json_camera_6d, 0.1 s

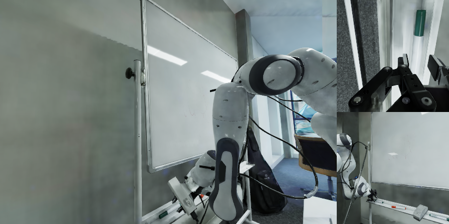R 40 437 657, -41 82 41, -54 -58 61, 37. Camera 439, -3 -100 8
{"arm": {"position": [0.040, 0.437, 0.657], "rotation": [-0.737, -0.030, -0.676, -0.539, -0.577, 0.614], "gripper": 0.037}}

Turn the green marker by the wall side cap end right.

{"arm": {"position": [0.023, 0.461, 0.670], "rotation": [-0.737, -0.031, -0.676, -0.511, -0.629, 0.586], "gripper": 0.021}}
